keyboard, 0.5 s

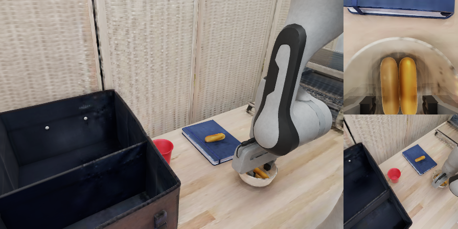R 262 516 579, 2 100 -3, 86 0 51, 52. Camera 556, 1 50 87, 100 -2 0

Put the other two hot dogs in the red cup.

> f11 i1 j1
